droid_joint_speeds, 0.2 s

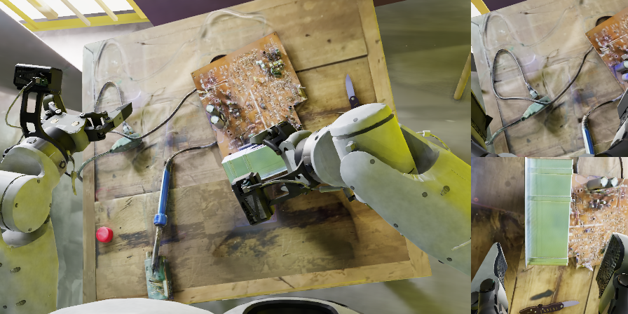R joints -58 -41 46 -117 -84 -55 23, 354 -64 128, 20 64 -74, 81 32 50, 90. L joints 89 -85 -92 -127 79 -8 -63, 458 232 197, 81 -14 -57, -18 -98 -2, 121. Camera 142 -208 857, 28 26 -92, 2 -96 -27

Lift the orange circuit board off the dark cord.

[0.14, -0.15, -0.40, 0.27, -0.29, 0.28, -0.23, 0.29, 0.00, 0.00, 0.00, 0.00, 0.00, 0.00, 0.00, 0.00]
